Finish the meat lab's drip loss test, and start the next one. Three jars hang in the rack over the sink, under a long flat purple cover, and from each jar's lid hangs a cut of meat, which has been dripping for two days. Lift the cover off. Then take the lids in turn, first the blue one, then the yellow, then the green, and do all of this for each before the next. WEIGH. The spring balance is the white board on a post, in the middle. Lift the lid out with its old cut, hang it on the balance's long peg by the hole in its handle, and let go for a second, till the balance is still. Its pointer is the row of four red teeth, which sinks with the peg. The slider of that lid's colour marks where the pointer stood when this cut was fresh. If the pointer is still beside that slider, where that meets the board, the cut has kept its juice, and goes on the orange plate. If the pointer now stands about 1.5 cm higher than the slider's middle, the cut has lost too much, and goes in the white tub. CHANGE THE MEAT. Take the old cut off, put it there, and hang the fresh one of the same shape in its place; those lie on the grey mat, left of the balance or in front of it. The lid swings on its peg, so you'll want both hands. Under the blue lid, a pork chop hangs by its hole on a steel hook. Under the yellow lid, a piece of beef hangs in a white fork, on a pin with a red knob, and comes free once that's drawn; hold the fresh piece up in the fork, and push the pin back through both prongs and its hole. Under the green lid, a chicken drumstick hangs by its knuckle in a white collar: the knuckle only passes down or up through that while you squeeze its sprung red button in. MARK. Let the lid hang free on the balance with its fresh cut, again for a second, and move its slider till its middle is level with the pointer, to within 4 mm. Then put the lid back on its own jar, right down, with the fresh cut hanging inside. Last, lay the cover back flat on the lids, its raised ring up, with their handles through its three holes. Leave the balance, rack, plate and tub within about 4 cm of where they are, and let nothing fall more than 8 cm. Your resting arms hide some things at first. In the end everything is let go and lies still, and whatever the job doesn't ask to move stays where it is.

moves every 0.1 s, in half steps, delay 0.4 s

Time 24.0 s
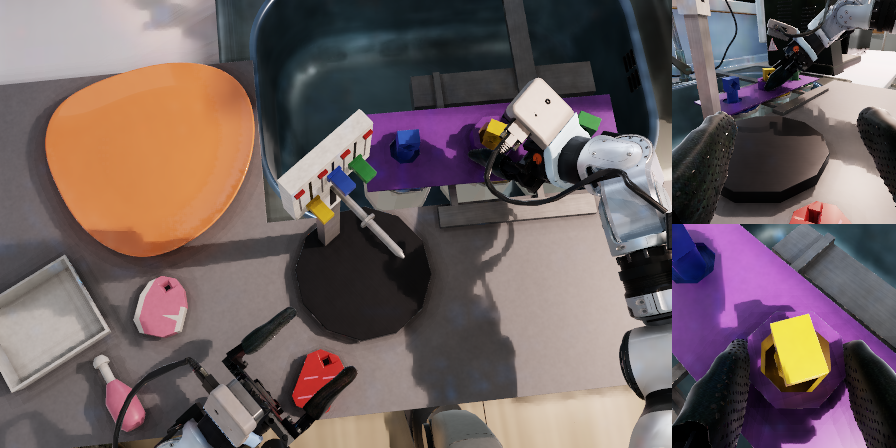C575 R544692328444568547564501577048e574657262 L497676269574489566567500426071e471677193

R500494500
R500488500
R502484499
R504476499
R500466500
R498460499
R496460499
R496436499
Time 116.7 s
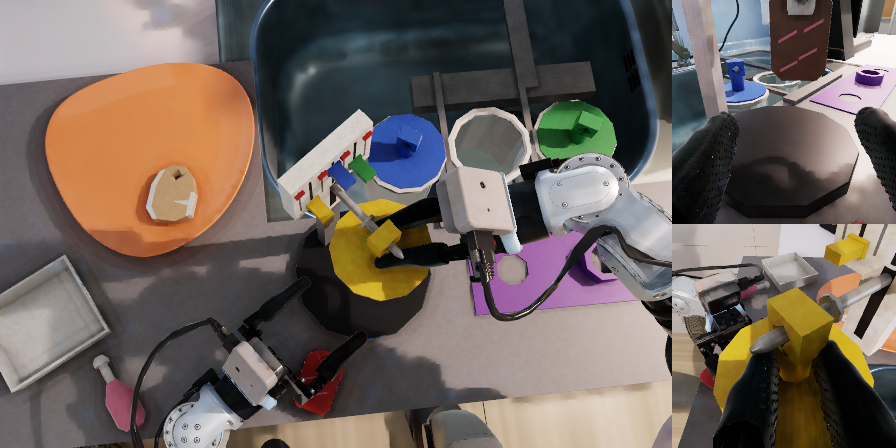C575 R509652286408537485485501599020e581646262 L500681278574496567567500426069e468677201

R497504495493498502490e516424494
R497506495493498504490e507446496
R499508496491500503490
R499506496493502504490
hold
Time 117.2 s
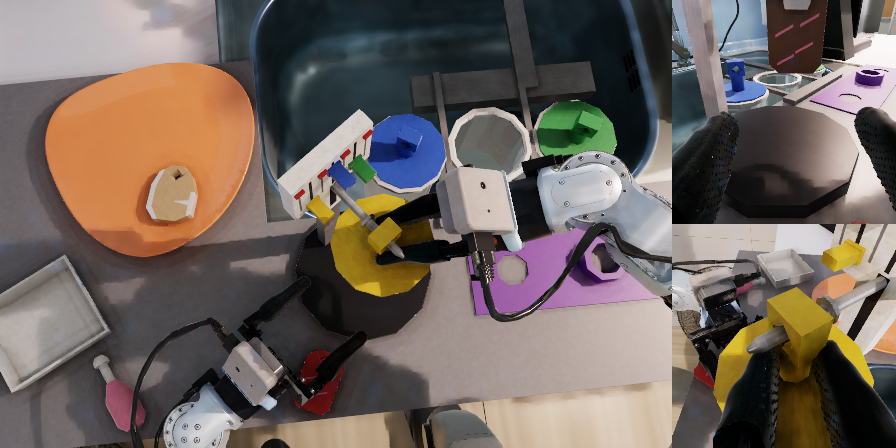C575 R509651287409539487485496599020e584639262 L500681278574496567567500426069e468677201

R500494500
R500496500
R500496500
R500496500
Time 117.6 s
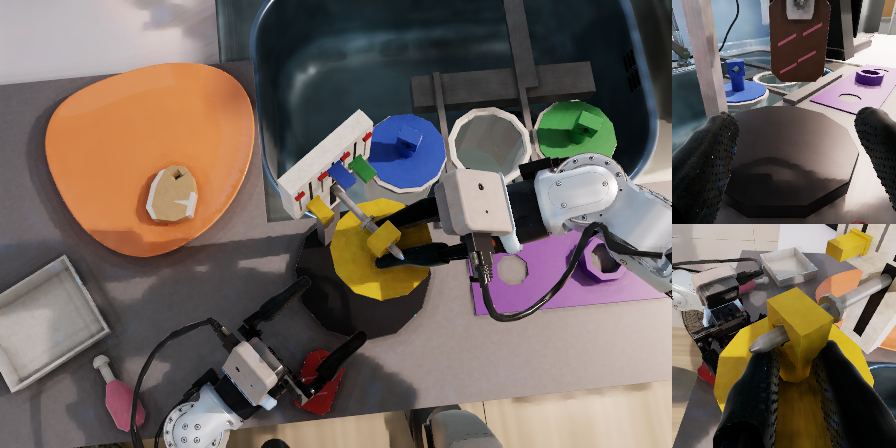C575 R509653287409538486484499599020e584633262 L500681278574496567567500426069e468677201

R500496500
R500496500
hold
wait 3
R500498500500500500526
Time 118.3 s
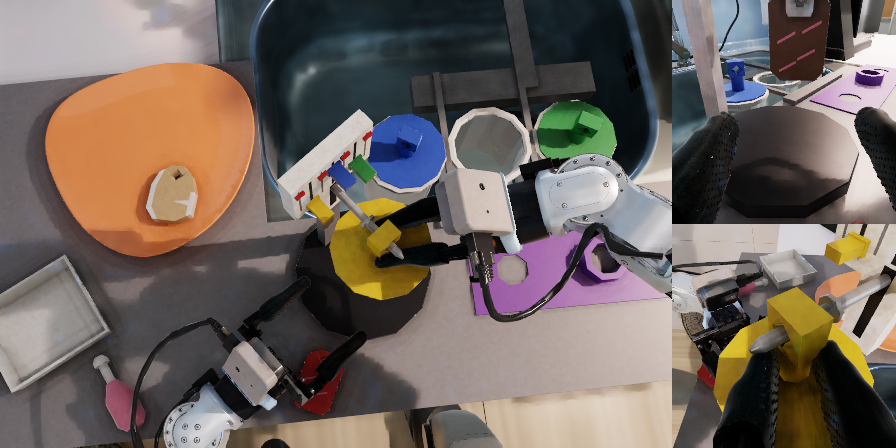C575 R509652287408538486485499599020e585633262 L500681278574496567567500426069e468677201

R500498500500500500526
R500500500500500500517
hold
hold
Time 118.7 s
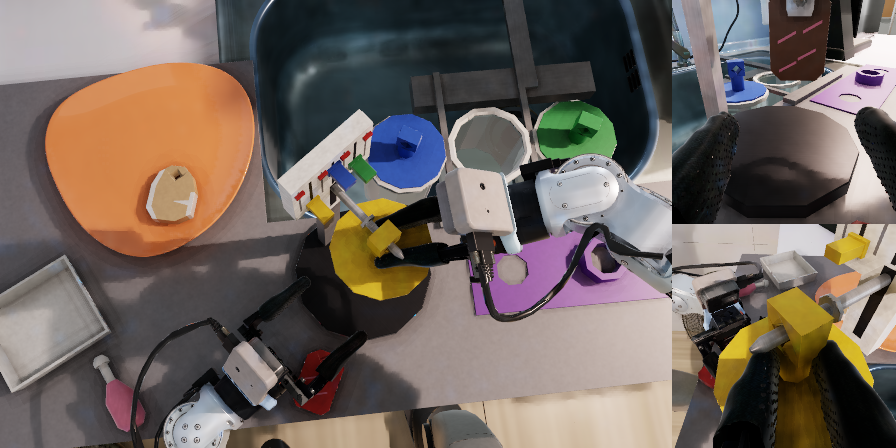C575 R509652287408537486485500599024e585633261 L500681278574496567567500426069e468677201

hold
hold
R528492504502500501514
R558484509502500501514
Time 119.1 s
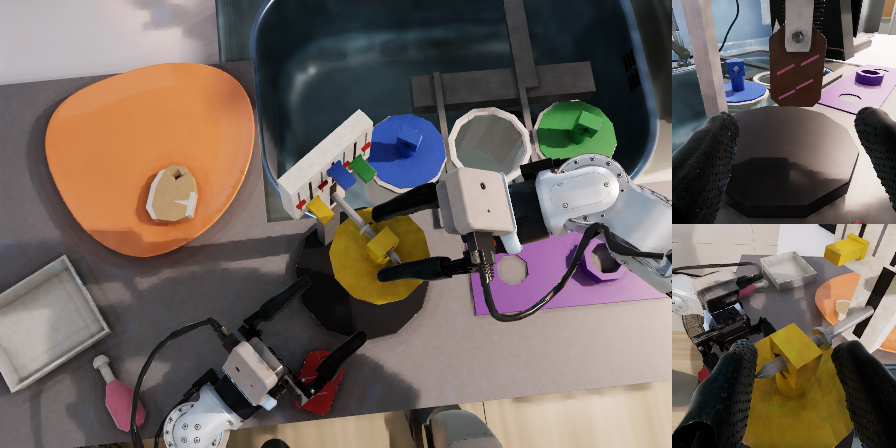C575 R509652287408537486485500599044e585633261 L500681278574496567567500426069e468677201

R555482510504498501507
R550508507513496504500
R552534507525496505500
R539532508524498503500
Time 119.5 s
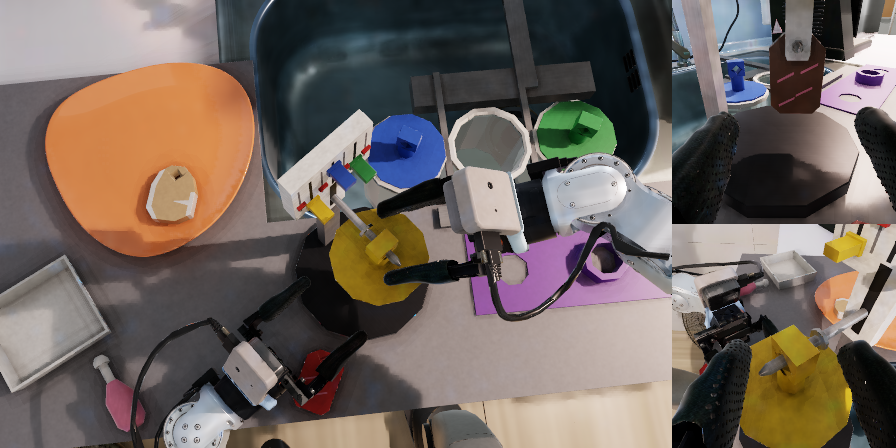C575 R512652287408537487485499599054e586632260 L500681278574496567567500426069e468677201

R532528505530494503500
R534536506532494503500
R534544506539496503472
R524536505541496504472
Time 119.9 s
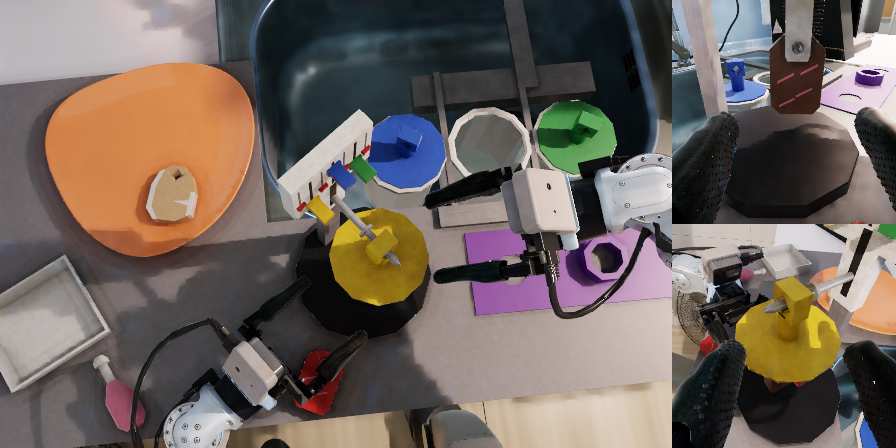C575 R522654288407536489485492599057e590632255 L500681278574496567567500426069e468677201

R512530501541494504485
R508528500539494503500
R504528499538494505500
R501526498538496505500
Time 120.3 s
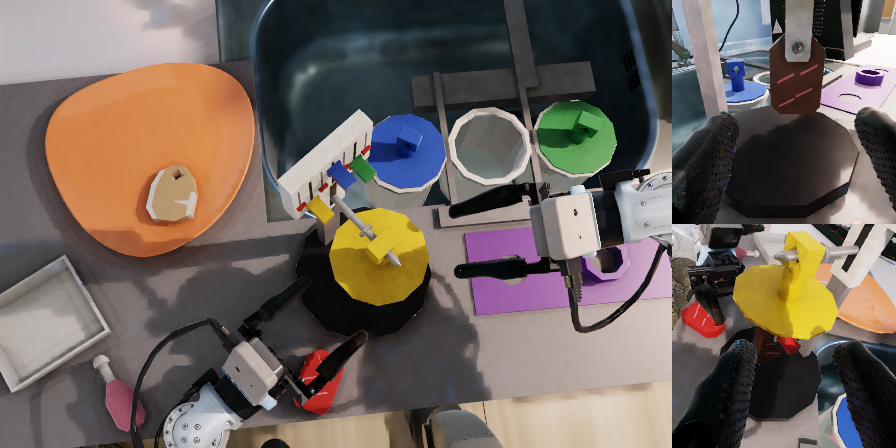C575 R528661289406534494483470594032e592635253 L500681278574496567567500426069e468677201

R496524499538496505500
R496522499539494503500
R494520498539494503500
R495520496539496503500
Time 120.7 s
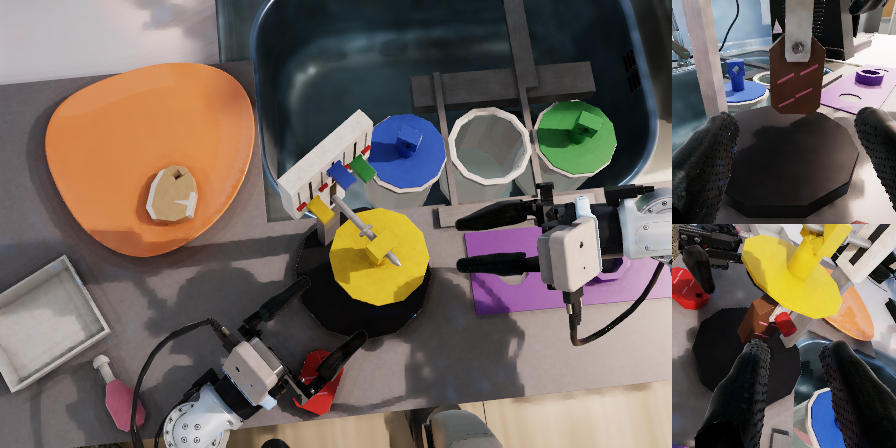C575 R528665290405531499482449584030e592639253 L500681278574496567567500426069e468677201

R493522496539496503500
R491522495539494503500
R490520497539494503500
R490520497537494503500
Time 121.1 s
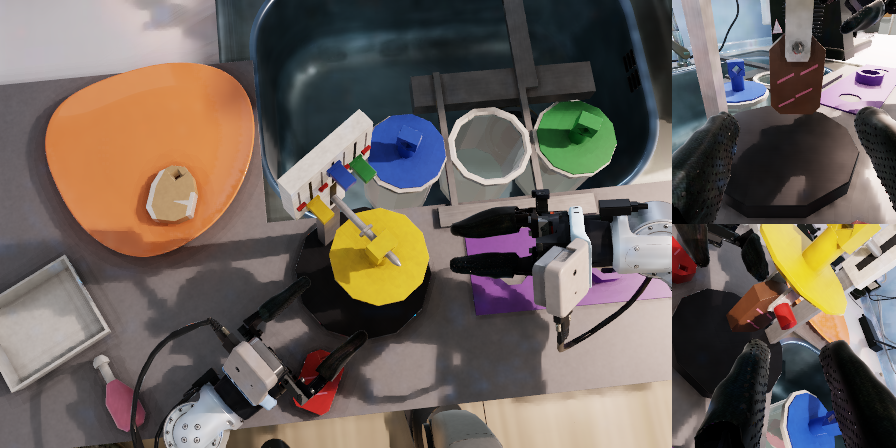C575 R528668290404527505483430569030e591643253 L500681278574496567567500426069e468677201

R491520495537494503500
R491520495537496503500
R491520495539496503500
R490520497539496503500
